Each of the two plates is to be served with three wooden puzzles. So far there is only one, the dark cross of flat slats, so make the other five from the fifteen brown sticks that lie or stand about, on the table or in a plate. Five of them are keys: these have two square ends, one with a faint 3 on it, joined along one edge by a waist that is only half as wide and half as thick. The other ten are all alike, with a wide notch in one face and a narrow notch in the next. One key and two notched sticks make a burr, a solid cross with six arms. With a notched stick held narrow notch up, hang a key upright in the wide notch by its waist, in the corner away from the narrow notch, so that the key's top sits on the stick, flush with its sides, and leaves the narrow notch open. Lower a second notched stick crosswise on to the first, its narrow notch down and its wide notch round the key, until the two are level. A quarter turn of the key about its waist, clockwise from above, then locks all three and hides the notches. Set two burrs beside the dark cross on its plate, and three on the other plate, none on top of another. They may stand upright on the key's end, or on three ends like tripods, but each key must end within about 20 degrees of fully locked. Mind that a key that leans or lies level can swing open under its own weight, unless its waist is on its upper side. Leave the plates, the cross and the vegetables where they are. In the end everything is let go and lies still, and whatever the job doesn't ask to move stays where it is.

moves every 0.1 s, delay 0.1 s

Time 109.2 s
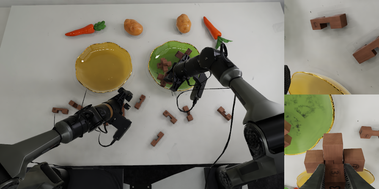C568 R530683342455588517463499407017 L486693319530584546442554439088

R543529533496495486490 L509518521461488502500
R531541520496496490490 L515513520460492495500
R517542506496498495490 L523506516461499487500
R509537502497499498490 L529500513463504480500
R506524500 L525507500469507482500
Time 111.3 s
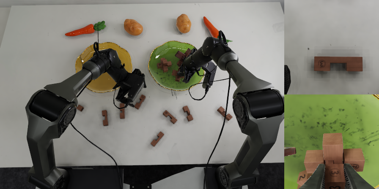C568 R544699353469594511468501405017 L500702328544587476450502414088

R500508500
R500508500
R500508500
R500508500
R500500500
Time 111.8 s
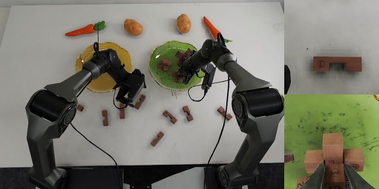C568 R544701354469594512468501405017 L500702328544587476450502414088

hold
hold
hold
R500501500500500500517
R500501500500500500517
R500501500500500500512
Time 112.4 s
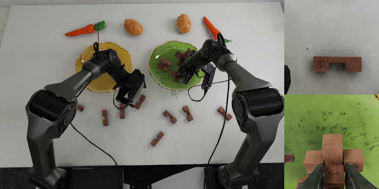C568 R544701354469594512468501405027 L500702328544587476450502414088

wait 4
R501495499
R502490499
R504481498
R505472498
R511462494501501502500
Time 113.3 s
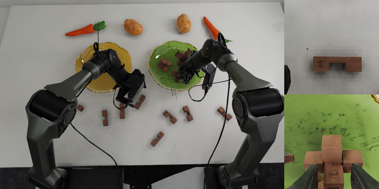C568 R544700353468594511468500405033 L500702328544587476450502414088

R518458490501502503500
R535472474501507507508
R549489459500510511508
R557502449502512513507
R559506449505513513500
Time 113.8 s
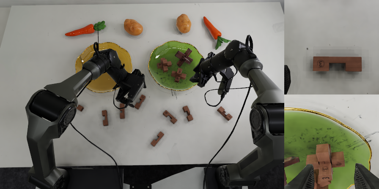C568 R561692341460591513458494410042 L500702328544587476450502414088

R558505451509514510500
R558505452511514508500
R556506451511514507500
R555507450511514507500
R548506448512514508500
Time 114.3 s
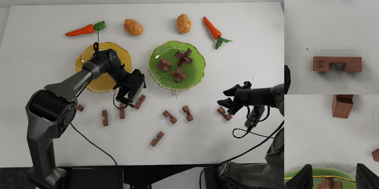C568 R584696321455584531440497420043 L500702328544587476450502414088

R541505446513514510500
R523511462512510509500
R508518479510506507500
R498514493506503505500
R498506499504501502500
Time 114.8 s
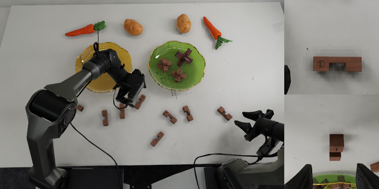C568 R598702304453572550427500432043 L500702328544587476450502414088

hold
hold
hold
hold
L502510498500500500491
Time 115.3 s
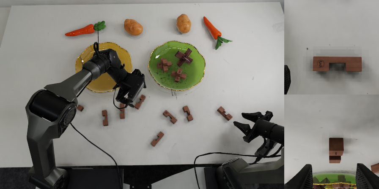C568 R598702304453572552427501432043 L500702328544587476450502414088

L503521496500500500491
R495508503500501501491 L504527495501500500495
R491515506499501500491 L504527496
R489521508499501499495 L506521497
R489522509 L507516498501501500500
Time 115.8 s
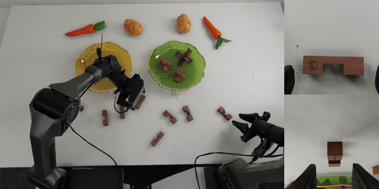C568 R596706305453571552425499434035 L500711326544587476450501413080

R492520508 L506511498
R494517507 L505508498
R496512505 L504504499
R497508504 L503504499
R498504502 L503504499501501500471
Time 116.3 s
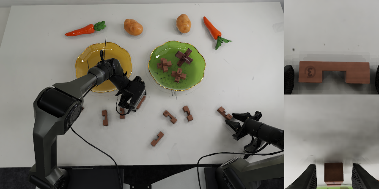C568 R593712308454572552425500434035 L501713326544587476450501413080

R498503501 L502504499501501500471
R499503500 L502504500501501500485
R499503499 L501504500501501501491
R499503499 L501503499500501501491
R499503499 L501503499500501501491
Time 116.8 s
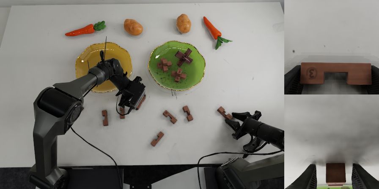C568 R593712308454571553424500435035 L501713325544587476450502413061

R499503499499499499474 L501503499
R499503499499499499474 L501503500
R500503499499500499486 L501503500
R501502499499500499492 L501503500
R501502499499500499492 L500503500
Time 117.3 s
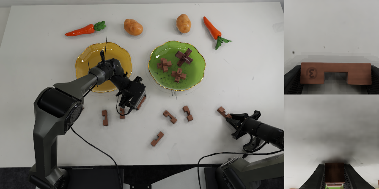C568 R593712309454571553425500434018 L501713325544587476450502414061

R502502499499500499492 L500503500
R502490500 L500488501
R502477501500500498490 L501473501500500500490
R488455507508495495490 L509448499506495499490
R475437513516489493490 L517423496511491498490
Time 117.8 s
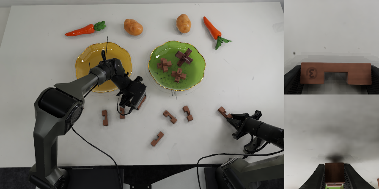C568 R593710308455573552425502434018 L502712325543588477450502414061

R458430518523483492490 L526408492517487496490
R446432517525480492490 L529408489520484496490
R441435516527479491490 L530411489522484495490
R441434517528479491490 L529413490523484494490
R442434517529478490490 L527412492523485493490
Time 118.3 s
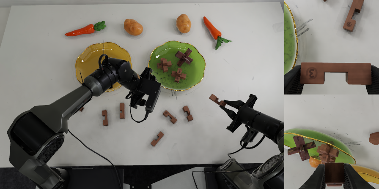C568 R577685315452562562445534424018 L514680321546589505463524410061

R442434516529477489490 L525409493523484492490
R444431516529478489490 L523406493522484490490
R446430516530479489490 L521405493522484489490
R447430517530480489490 L518405493521484487490
R447429517530480488490 L515406493520483485490
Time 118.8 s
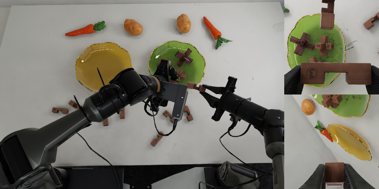C568 R553662322439547564478567429018 L527649318548578540481554418061

R455437512526484490490 L503445505514486487490
R462446508523487493490 L493483517509490491490
R478465504514493497490 L490501518504494495490
R490478502509497499490 L492497511502497496490
R497486502505500500490 L493487506502498495490
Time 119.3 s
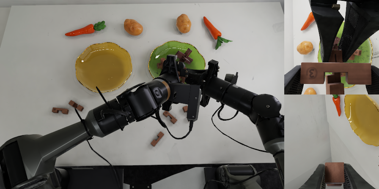C568 R536644325430537561500586449018 L531638319549566557495567426061

R499488501503500500490 L494484504502498495490
R499489501503500501490 L493484503501498495490
R499488500503499501490 L493484503501498496490
R499491499 L494486502501498496490
R499493499 L497491501501499497490
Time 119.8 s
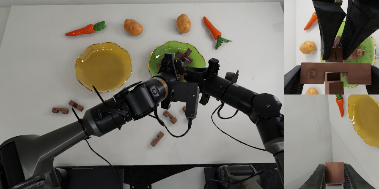C568 R536643326431536563499587450018 L530636320550565558497568426061

R499496499 L499495500
R499497498
R499498498
R499499498
hold
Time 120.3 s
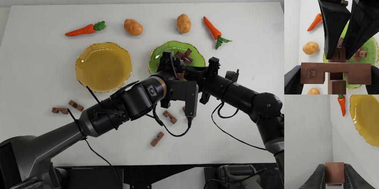C568 R536642326430535562500587451018 L529634320551563558500568427061

hold
hold
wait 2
L498502504
L497505508501501501490
L496507510501502500490
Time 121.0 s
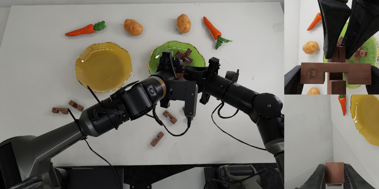C568 R536641326430534562500587451018 L529635321551563559500568427061

L496509510
L498509508
L500508506
L502507500
L501507497500500499490
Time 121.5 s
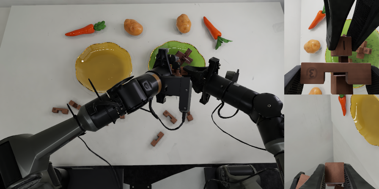C568 R536641326430534563500587451018 L528638325552562559499569428061

L500512495499499500490
L499515493
L499515495503499502490
L500512496508499502490
L501510497511499502490
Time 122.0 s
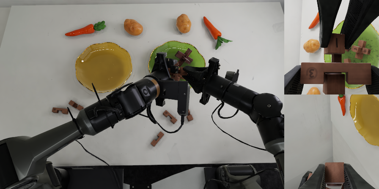C568 R536642326430535562500587451017 L527640324552559561501571430061

L501509498513499502490
L502509501514500502490
L504509503514500502490
R501499501 L505510509512500502490
R501499501 L505509513511500502490
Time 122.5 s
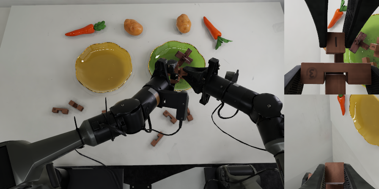C568 R536642326430535562500587451017 L527641325551546573501584446061

L505508514507500502490
L504508514504501502490
L499505510
L494504508501499501490
R498500498 L487504504500497503490
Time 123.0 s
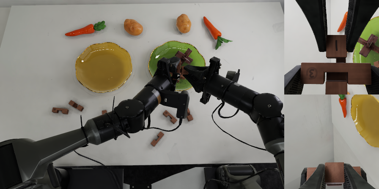C568 R537641327431534564499587452018 L529642328554540575500588453061

R497500498 L481505502500495504490
R498500498 L485504502499495503490
L492503502499496501490
L495503502500497501490
L495503502500497501490
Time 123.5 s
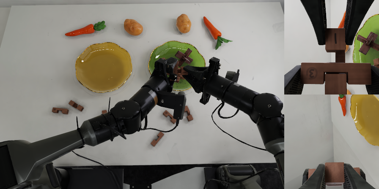C568 R536641326430534563499587451018 L527642327553540575500588453061

L495503503500497502490
L495503503500497502490
L495503503500497502490
L495503503500497502490
L495503503500498502490
L495503503
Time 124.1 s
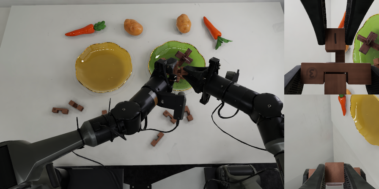C568 R536641326430534562499587451018 L527642327553539575500589453061

L496502503
L496502503
L496502503
L496502503
L496502503
L497502503
L497502502
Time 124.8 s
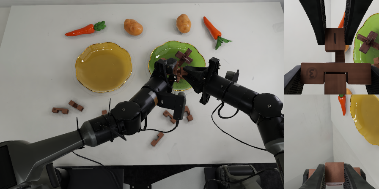C568 R536641326430534562499587451018 L527642327553540575499589454061

L497502502
L497502502
L497502502
L497501502
L499501501
L501500501501500500490
L501500501501500500527
L501500501501500500527
L504500498501501500517
L513497491500505498500
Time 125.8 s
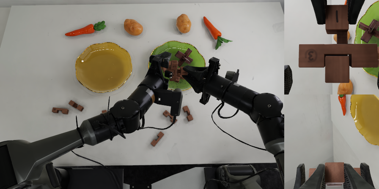C568 R536641326430534562499587451018 L522643330546541579500589454085

L517496489500507497500
L518496488500507497500
L517496489500507497500
L511494487500506497500
L504492487500504498500
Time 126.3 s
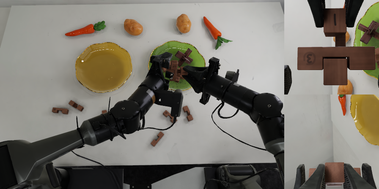C568 R536641326430534562499587451018 L524643329549541577499589454086

L494490483
L486487478
L475487473499498499500
L467488471498496499500
R499504501499501499490 L448506481490486496500
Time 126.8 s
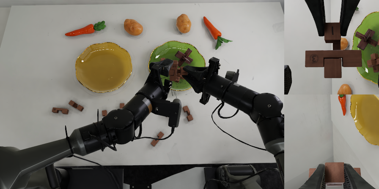C568 R536641326430534562499587451018 L522639320552540575499589454086

R498509501498501497490 L433523491483477493500
R496517501496501494490 L423538500479470491500
R495525502494501491490 L420544503478468491500
R493534503494501487490 L420545506478467489500
R491540505494501484490 L421544507478468488500
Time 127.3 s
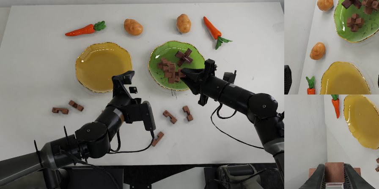C568 R534645326432541561506586449018 L495650317532553578524575439086

R488540506497501482490 L422543504478467487500
R486538507500501481490 L424544500477467487500
R482530507505500483490 L427545497477469489500
R479524507509498484490 L428546497477470491500
R476517507512496487490 L431545495478472491500
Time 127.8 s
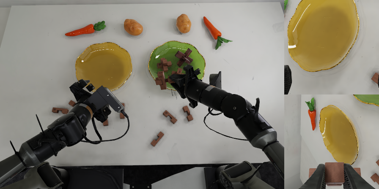C568 R527658327444555561528583451017 L459670318503576564568546442086

R474513507514496489490 L434544492479472489500
R480513511514497490490 L436542492479472487500
R487515515514498490490 L438542494479472486500
R497517520514500490490 L440543496480472485500
R504518522514501491490 L441544496481472483500
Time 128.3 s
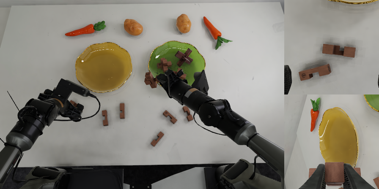C568 R519662331447551568541585467017 L433686316495591540591520465086

R503519520513498492490 L456544498488479485500
R499519516512495494490 L471543501494486489500
R493520510510492497490 L487528503498494494500
R488520505509489498490 L494515501499497497500
R483522497506486500490 L499505500
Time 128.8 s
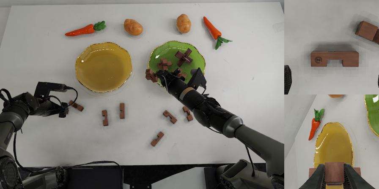C568 R520669338449545573550585484017 L418701315502597526599501488086

R480523491503484501490 L500503499
R479524483500483502490 L500503499
R478525478498482503490 L500503498
R480524477496483504490 L500502498
R483521477495485504490 L500502498
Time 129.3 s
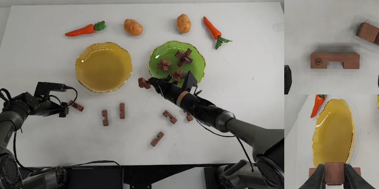C568 R513677334434542562551586497018 L418702315503597526599500489086

R488516480495488503490
R491513483496491503490
R494509488497494502490
R496507491498497501490
R498506494
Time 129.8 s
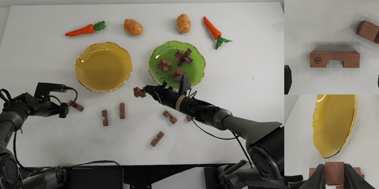C568 R509682329425542552549587500018 L418702315503597525599500489086

R499505495
R498505495
R498505495
R498504496
R499503497
R499501498
hold
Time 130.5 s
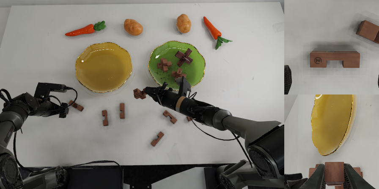C568 R509683328425542551549587499018 L418702315503597525599500489086

hold
hold
L501508501500501501493
L502516502500502501493
L502521503
L503523504501502501500
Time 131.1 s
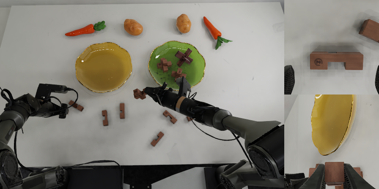C568 R509683328425542551549587499018 L418706315503597525599500489080

L502520504
L502517504
L502511503
L502508503
L502504502
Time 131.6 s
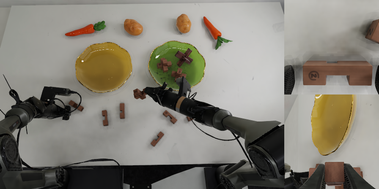C568 R509683328425542551549587499018 L418713316502597526599501488080

L502502501
L502500500500501500471
L502500500500501500471
L502500500500501500485
L502500500499501500491
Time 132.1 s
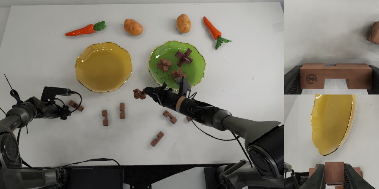C568 R509683328425542551549587499018 L418714316502597526599501488061

L502500500499501500491
L501500500500501500491
hold
hold
L503486501
